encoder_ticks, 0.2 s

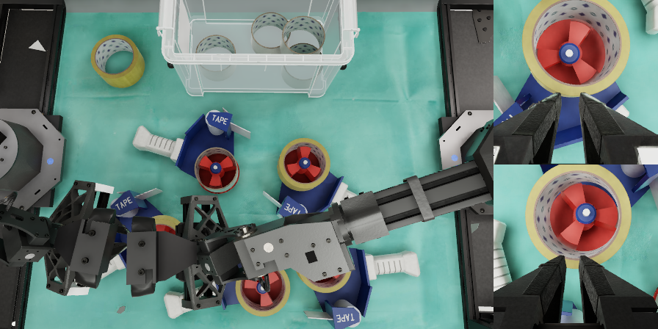R joints 18 32 -15 -13 41 23, -164 115 121, -3 57 -82, 100 5 0, 6. L joints -38 -21 49 22 38 -44, -149 203 125, -8 -47 -88, -99 16 0, 13. Camera -133 3 687, 19 1 -98, 1 -100 -1
2254,2414,1877,1897,2514,2310,6,1614,1804,2605,2302,2479,1551,13

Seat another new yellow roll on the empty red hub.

2251,2422,1884,1886,2485,2317,5,1603,1811,2626,2345,2446,1505,12
